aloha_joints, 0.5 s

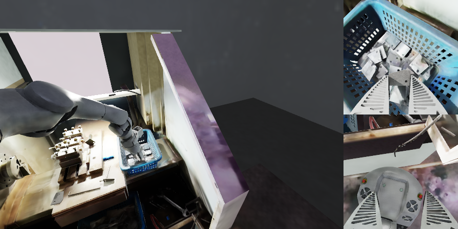R joints -87 5 -23 -119 -11 -73 -7, 200 -63 -207, 20 6 -98, 26 -97 0, 119. L joints -44 25 139 -59 -114 35 0, 681 242 -16, 33 -3 -94, -45 -88 -13, 52. Base. Camera 53 26 647, 87 0 -50, -1 -100 -1
[-0.767, 0.434, 2.424, -1.035, -1.982, 0.613, 0.005, 0.44, -1.522, 0.088, -0.396, -2.080, -0.187, -1.282, -0.116, 0.99, 0.000, 0.000, 0.000]

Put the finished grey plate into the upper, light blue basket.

[-0.752, 0.427, 2.428, -1.019, -1.969, 0.600, -0.012, 0.33, -1.522, 0.088, -0.396, -2.080, -0.187, -1.282, -0.116, 0.99, 0.000, 0.000, 0.000]
